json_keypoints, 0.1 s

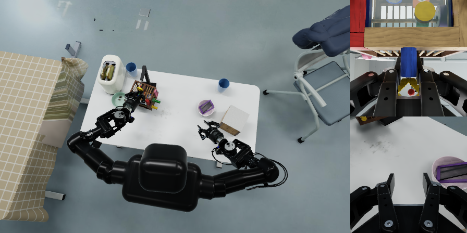R 355 -179 146, 58 60 -55, 72 -70 0, 48. L 490 224 211, 85 -20 -49, 23 97 -1, 23. Camera 10 -71 1444, 28 5 -96, 14 -99 -1
{"right": {"points": [285.3, -251.6, 211.3, 330.9, -155.8, 145.8, 379.5, -202.8, 145.7]}, "left": {"points": [388.4, 248.1, 268.8, 495.3, 244.7, 210.4, 485.6, 202.9, 210.8]}}

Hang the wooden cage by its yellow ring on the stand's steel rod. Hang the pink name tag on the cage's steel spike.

{"right": {"points": [285.2, -251.5, 211.2, 330.7, -155.6, 145.7, 379.7, -203.1, 145.7]}, "left": {"points": [389.1, 248.7, 271.0, 494.9, 239.0, 213.3, 488.3, 210.2, 213.6]}}
